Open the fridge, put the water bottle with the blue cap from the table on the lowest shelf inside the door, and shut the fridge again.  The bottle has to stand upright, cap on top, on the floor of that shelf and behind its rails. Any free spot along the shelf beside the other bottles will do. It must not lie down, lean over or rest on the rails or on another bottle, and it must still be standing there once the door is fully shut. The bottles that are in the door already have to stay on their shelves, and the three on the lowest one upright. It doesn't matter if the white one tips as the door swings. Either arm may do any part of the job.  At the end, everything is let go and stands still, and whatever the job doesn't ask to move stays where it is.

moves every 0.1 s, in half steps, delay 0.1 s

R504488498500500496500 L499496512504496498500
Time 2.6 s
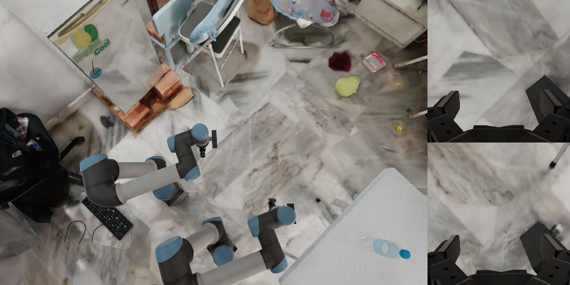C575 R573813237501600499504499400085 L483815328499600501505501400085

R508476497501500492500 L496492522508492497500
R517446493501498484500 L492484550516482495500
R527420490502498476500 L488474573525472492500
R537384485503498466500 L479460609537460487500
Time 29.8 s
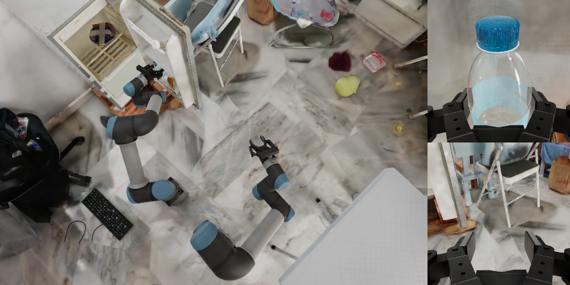C575 R556797335470542586595500533054 L407843479553535577583496445057

L515576507489502513490
L512576505493502509490
L508566501496502506490
L506556500
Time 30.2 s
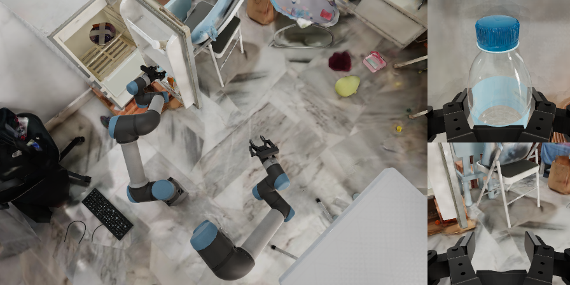C575 R556797335470542586595500533054 L408852480551541575583497445057

L506544500
L504536498
L504524500
L504516500
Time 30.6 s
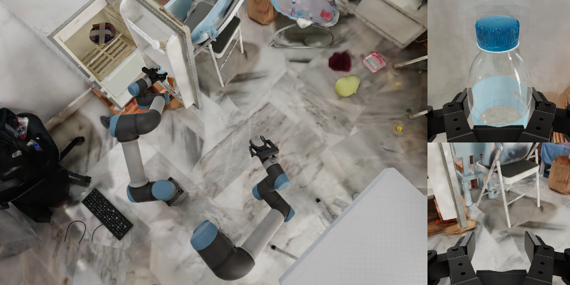C575 R556797335470542586595500533054 L408857480551542575583497444057

L504508500
L504506500
L504504500
L504504500
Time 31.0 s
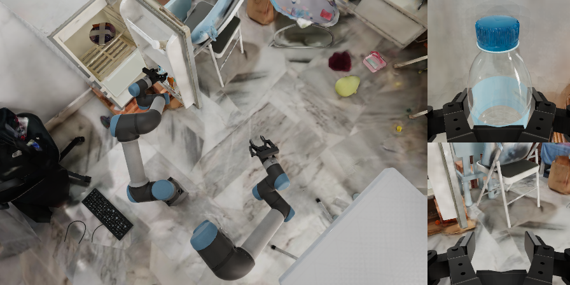C575 R556797335470542586595500533054 L409857480551542575583498444057

L504506500
L504506500
L502504500500500500521
L502504500500500500521
L502504500500500500521
L502504500498500500521
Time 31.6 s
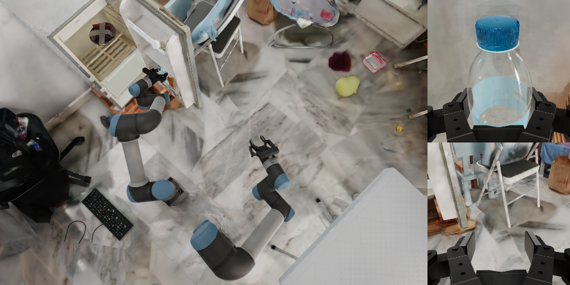C575 R556797335470542586595500533054 L409857480551542575583498444063

L500504500498500500515
hold
hold
hold
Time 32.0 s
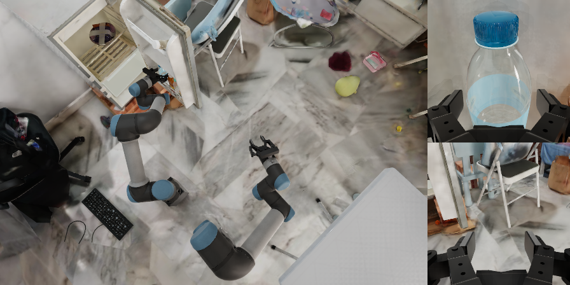C575 R556797335470542586595500533054 L409858480551543574583497444078

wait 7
L493492489
L486486479
L470472455
L457460436
